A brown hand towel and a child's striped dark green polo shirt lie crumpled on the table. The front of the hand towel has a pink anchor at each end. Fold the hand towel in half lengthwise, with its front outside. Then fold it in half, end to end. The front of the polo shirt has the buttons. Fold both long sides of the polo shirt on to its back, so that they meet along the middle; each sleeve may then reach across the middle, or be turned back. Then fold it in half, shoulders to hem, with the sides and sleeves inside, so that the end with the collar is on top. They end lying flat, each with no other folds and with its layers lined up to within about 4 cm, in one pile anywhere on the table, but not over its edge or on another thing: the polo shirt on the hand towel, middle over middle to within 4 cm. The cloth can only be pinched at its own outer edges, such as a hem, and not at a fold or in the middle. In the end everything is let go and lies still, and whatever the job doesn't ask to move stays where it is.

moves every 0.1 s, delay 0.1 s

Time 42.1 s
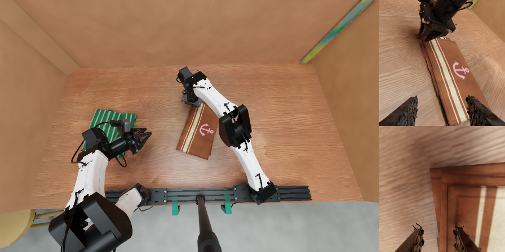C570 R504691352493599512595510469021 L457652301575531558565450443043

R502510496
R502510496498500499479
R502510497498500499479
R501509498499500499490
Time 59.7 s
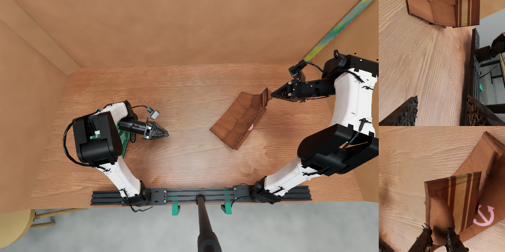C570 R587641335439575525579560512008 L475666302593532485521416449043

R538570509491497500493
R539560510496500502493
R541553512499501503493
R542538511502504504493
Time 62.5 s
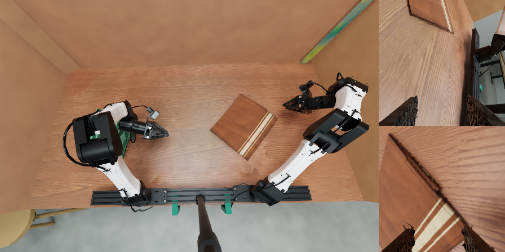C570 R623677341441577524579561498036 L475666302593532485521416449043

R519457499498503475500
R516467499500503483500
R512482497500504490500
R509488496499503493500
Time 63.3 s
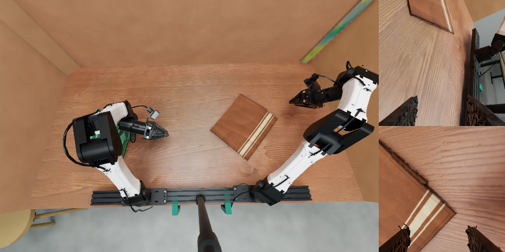C570 R628668341460589521591541496041 L475666302593532485521416449043

R501495499
R500502499
R500504499
R499504499
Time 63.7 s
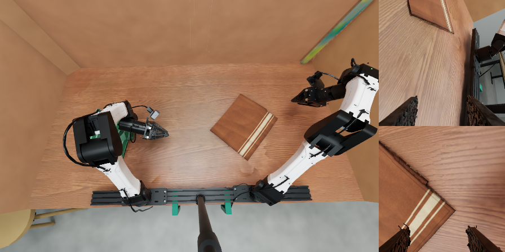C570 R628664341463590523592539496041 L475666302593532485521416449043

R499504499
R499504499
R500503500
R500503500
R500502500
R500502500
R500502500
R500502500
R500502500
R500502500
R500502500
R500502500
R500502500
R487516486488517493500
R474531471476533485500
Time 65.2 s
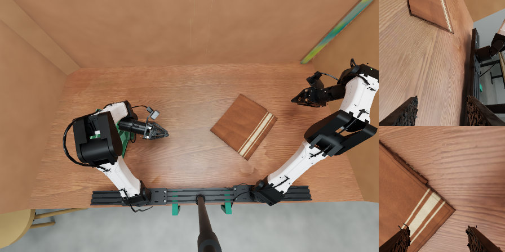C570 R628666341464590523592538494041 L475666302593532485521416449043

R462533454468549479500
R462523453469557471500
R484507466480546475500
R504498479489532482500
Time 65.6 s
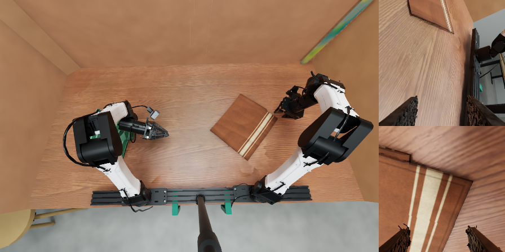C570 R613681329486599503588514454041 L475666302593532485521416449043

R516492491497519488500
R515489495500511492500
R511489498501507494500
R509488499502504495500
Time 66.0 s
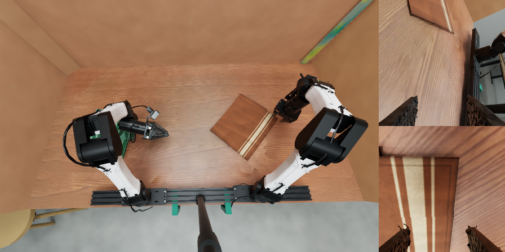C570 R613682326495600497578502438041 L475666302593532485521416449043

R507490499502503496500
R504493500
R502498499
hold
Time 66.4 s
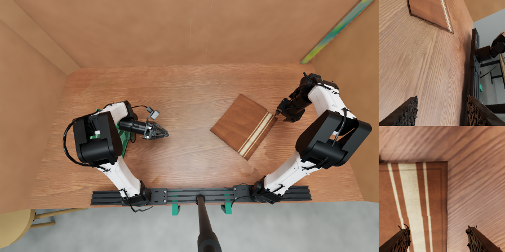C570 R615679326499600499576500435041 L475666302593532485521416449043

hold
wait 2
R501515500
R502530500
R501537497498498501500
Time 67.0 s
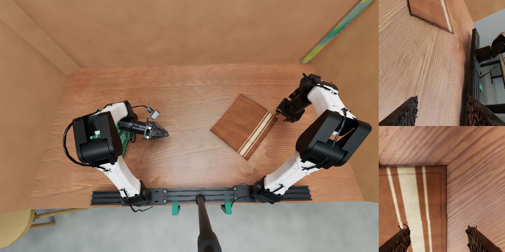C570 R616681326500600501576500435041 L475666302593532485521416449043

R500540495496498502500
R499538495495498502500
R498535493495498503500
R497525494495498502480
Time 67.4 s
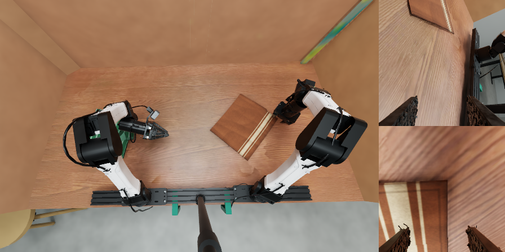C570 R617689327501600502576501435041 L475666302593532485521416449043

R497518495496498502480
R498515496496498502490
R497514496496498502500
R497514496496498502500
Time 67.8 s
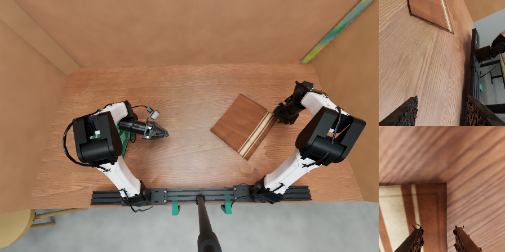C570 R617691326501600502576501435021 L475666302593532485521416449043

R498514496496498502500
R498511496497498502479
R499506499499499501479
R498503500500499501489
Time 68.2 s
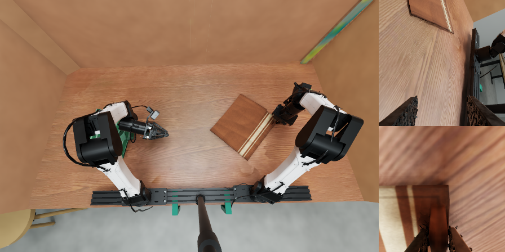C570 R617694325500600499576499435011 L475666302593532485521416449043

R497503500500500501489
R497503500500500501489
R498503500
R498502500
R498502500
R498502500
R498502500
R498502500
R498502499
R499502499
R498502499
R498502499
R500475497498496493490
R501447495497491485490
R504421495498487477490
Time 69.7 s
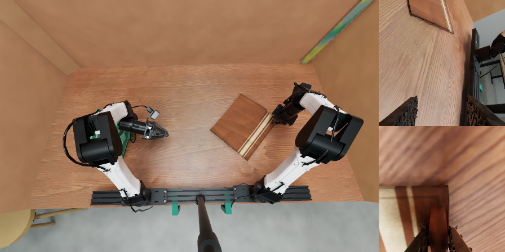C570 R616693324501600496577497437011 L475666302593532485521416449043

R511398504503484469490
R519385508508484465490
R522384505508485464490
R522385497507486464490
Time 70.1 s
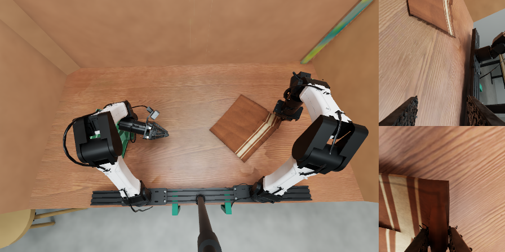C570 R614671322522597494584478451011 L475666302593532485521416449043

R521385491506487463490
R521381485507488462490
R521377480508488462490
R522374474508490462490
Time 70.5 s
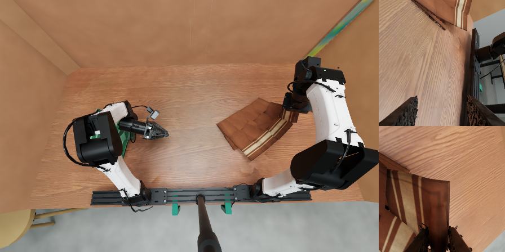C570 R617644320550587502581454463011 L475666302593532485521416449043

R521373469507491461490
R519374464507493461490
R517374461507495461490
R516374457507498462490 L528498498499501502500
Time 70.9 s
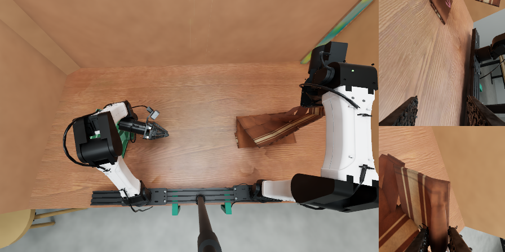C570 R621613314573567514567433470011 L475666302593532485521416449043

R514375453507501463490 L556496495498503504500
R511379456507504464490 L580488489494505503500
R508383459507506466490 L585480487490504502500
R505392463505509469490 L582480487486502501500
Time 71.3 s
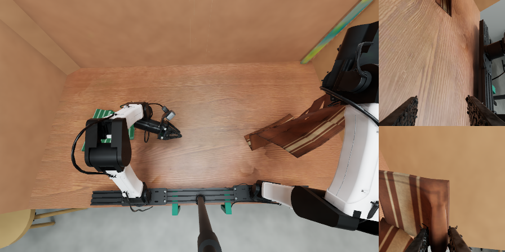C570 R625582309589539522544417467011 L493668302590539480519424438043

R503401465504511472490 L581483484483501502500
R501414469502513477490 L580486483481499503500
R500427471498514481490 L579488482481497505500
R500434472499514484490 L577492483481491506500
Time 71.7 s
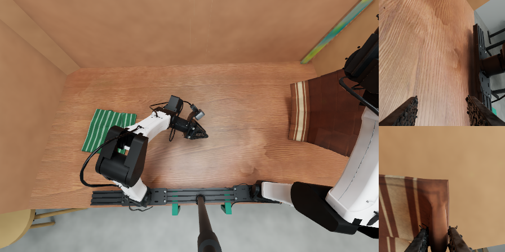C570 R626555308597513520520411459011 L523664300589538474512425435043

R499436470500513487490 L576498485483487507500
R498438467500512489490 L574505487481480507500
R497439468501510491490 L574513491481476506500
R497458469498508494490 L574524495480471503500
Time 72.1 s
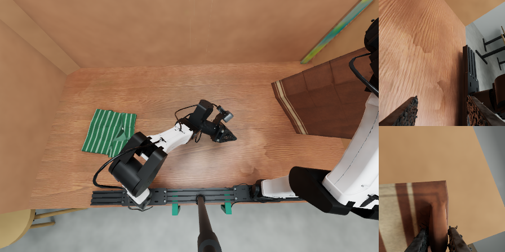C570 R627537308599498512504412453011 L552658295592533477511424436043

R497476471497506497490 L575528500482468501500
R497487473498504499490 L577524505485465495500
R497490475500503500490 L580516511489463489500
R497489475502503500490 L581509515492462484500
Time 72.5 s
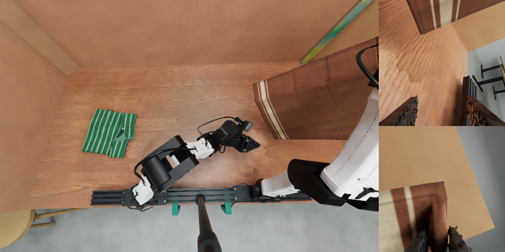C570 R627531307599495509499409458011 L579666289596526495520417448043

R496489475504503500490 L579508516494462481500
R497489477505502500490 L550504518496470487500
R497491482505501500490 L520500520496478493500
R498491484505501500490 L502491521498485495500
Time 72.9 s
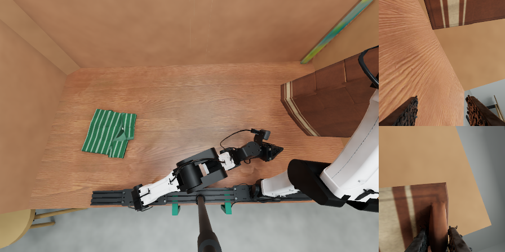C570 R626531305600495506498409459011 L603672286598513518520412456043

R498494488504500500490 L499487522499489495500
R499497494 L499490517500492496500
L499491514500494497500
R500501503 L499493511500496497500
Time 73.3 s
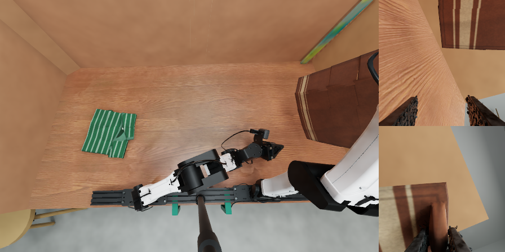C570 R626528300600495505497411455011 L603670289596511526521411459043

R500502504 L499497508500497499500
R500502504 L500499504
R500502504
R501502504 L500502499
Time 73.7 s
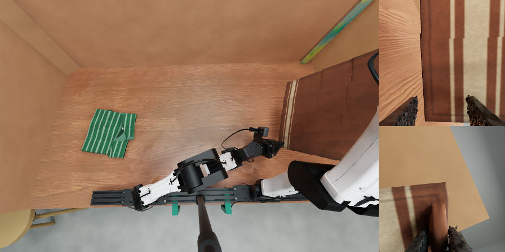C570 R626528300600495505498411454011 L603668292595509530521411459043

R501502504 L500502498
R501501504 L500502498
R501501504 L500502498
R501501503 L500502498
